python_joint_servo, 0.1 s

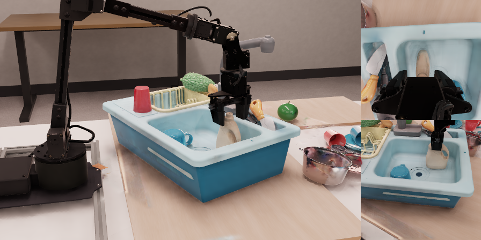R joints -3 9 6 -1 71 67, 340 -15 148, 4 0 -100, -94 -35 -4, 47. Camera 77 -807 449, 19 92 -35, 98 -20 0
arm.servo_j([-0.054, 0.164, 0.099, -0.011, 1.242, 1.166])
arm.gripper.move(0.047)

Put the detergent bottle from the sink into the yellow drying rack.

arm.servo_j([-0.053, 0.184, 0.141, -0.014, 1.199, 1.167])
arm.gripper.move(0.043)
